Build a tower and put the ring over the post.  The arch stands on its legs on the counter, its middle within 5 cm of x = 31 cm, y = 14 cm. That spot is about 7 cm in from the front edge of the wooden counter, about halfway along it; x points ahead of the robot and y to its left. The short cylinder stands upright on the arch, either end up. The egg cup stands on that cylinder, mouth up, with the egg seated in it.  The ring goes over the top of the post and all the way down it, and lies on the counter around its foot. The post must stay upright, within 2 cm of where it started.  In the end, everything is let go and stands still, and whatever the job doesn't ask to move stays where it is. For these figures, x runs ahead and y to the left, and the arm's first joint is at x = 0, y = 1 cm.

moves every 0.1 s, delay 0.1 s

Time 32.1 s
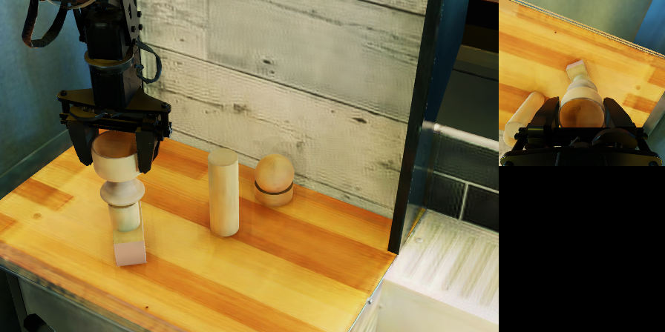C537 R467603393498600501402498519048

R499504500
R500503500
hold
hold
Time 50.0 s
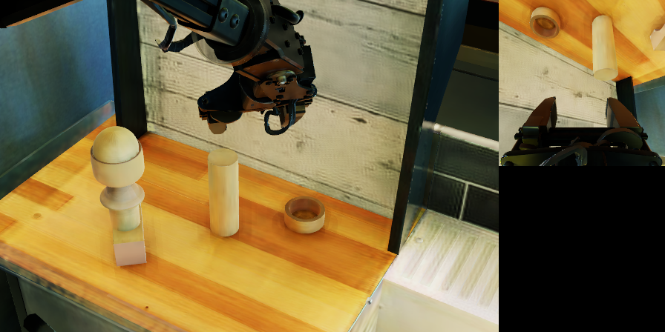C537 R498597403488574566402502481056

R527524502508495503500
R528530501507496504500
R523522498503500503500
R515519498503500503500
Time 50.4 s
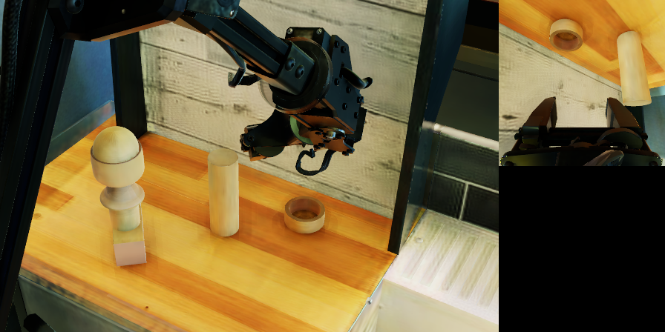C537 R505606404481568571404501473056

R510517500504498502500
R509518499504498502500
R508516498503499502500
R508512499503500502500
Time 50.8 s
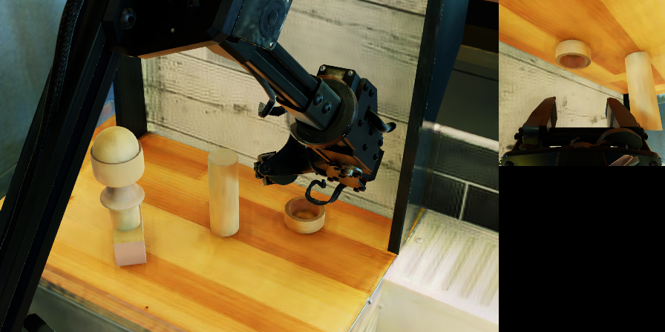C537 R507612404476564573405501468056

R508509499
R507508499502500501500
R506507499
R506507500503500502500
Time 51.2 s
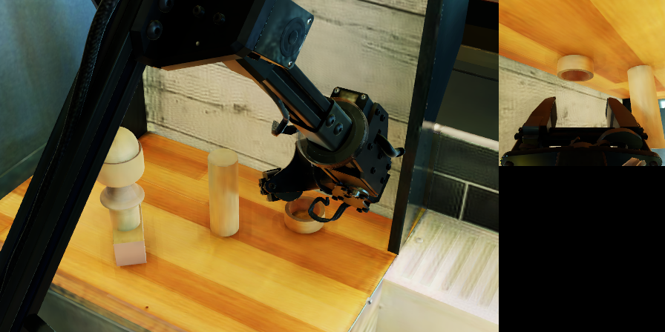C537 R508616404474563573406501466056

R506506500503500502500
R507505499
R507501499
R506498500
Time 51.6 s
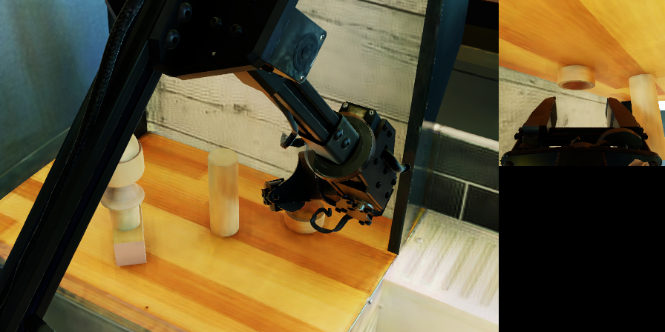C537 R508619404472562574407500464056

R505498500
R505498500
R505498500
R504499500
R502500500
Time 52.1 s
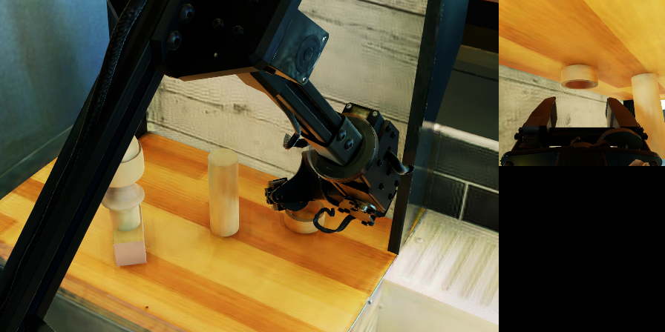C537 R509618404472561574406500465056

hold
hold
hold
R501505500500501499500
R502511499
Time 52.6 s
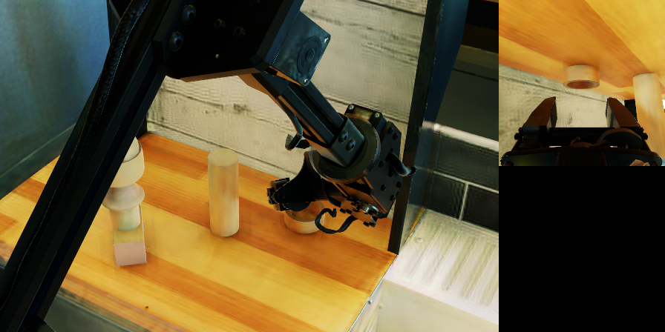C537 R510618404473560575406500466056

R502513499
R502509499
R501508499
R501507500
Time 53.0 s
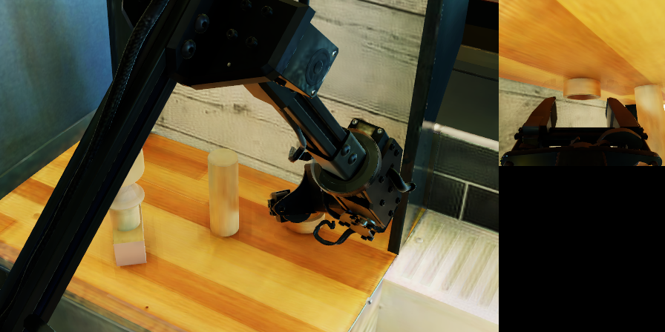C537 R510622404473560575406500466056

R501509500499501499500
R500507499
R501506499
R501506500
